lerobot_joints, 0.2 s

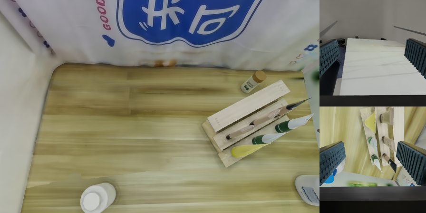R joints 22 28 -99 97 99 -63, 426 -355 338, 19 -1 -98, 96 19 19, 72. L joints -55 1 -106 77 -128 69, 296 500 473, 27 2 -96, 96 0 27, 84. Camera 427 -28 665, 32 -8 -94, -11 -99 5
{"right_j1.pos": 22.1, "right_j2.pos": 28.0, "right_j3.pos": -99.1, "right_j4.pos": 96.7, "right_j5.pos": 99.0, "right_j6.pos": -63.2, "right_grip.pos": 85, "left_j1.pos": -55.3, "left_j2.pos": 1.4, "left_j3.pos": -106.1, "left_j4.pos": 77.5, "left_j5.pos": -127.8, "left_j6.pos": 68.8, "left_grip.pos": 100}

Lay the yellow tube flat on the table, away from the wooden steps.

{"right_j1.pos": 18.0, "right_j2.pos": 25.4, "right_j3.pos": -105.4, "right_j4.pos": 92.3, "right_j5.pos": 93.8, "right_j6.pos": -83.1, "right_grip.pos": 88, "left_j1.pos": -55.3, "left_j2.pos": 1.4, "left_j3.pos": -106.1, "left_j4.pos": 77.5, "left_j5.pos": -127.8, "left_j6.pos": 68.8, "left_grip.pos": 100}
